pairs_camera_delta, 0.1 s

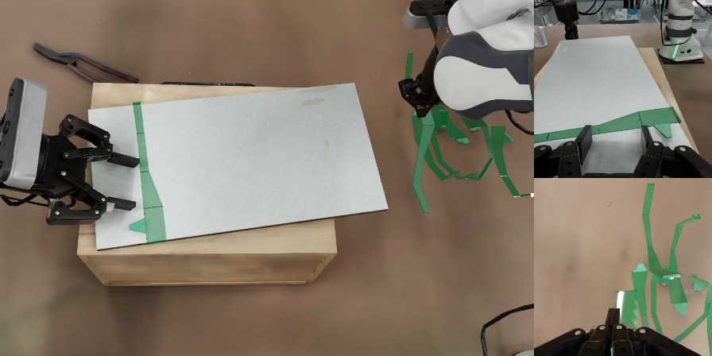R 265 -118 937, -8 37 92, 98 -12 13, 2. L -183 7 726, 81 21 54, 1 93 -38, 57. Camera 917, 10 -38 -92

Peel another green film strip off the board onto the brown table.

R: position x=+8 y=+20 z=+40 rotation rx=-0.3 ry=-1.1 rz=-0.1 grip=-2 | L: position x=-6 y=+10 z=+8 rotation rx=-0.3 ry=-1.4 rz=+1.2 grip=-1
